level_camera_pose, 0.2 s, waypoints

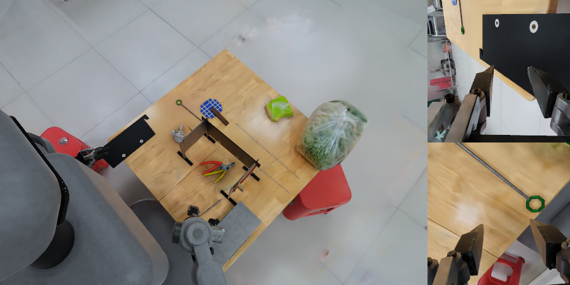R -89 1017 111, -14 95 27, -19 24 -95, 52. L -461 1044 389, 63 50 59, -37 86 -35, 37. Camera 1111, 0 93 38, 100 0 0
R478754278486595527481524405052 L385761347563550559463586465037

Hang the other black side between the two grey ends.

L381762345565544562468590470037
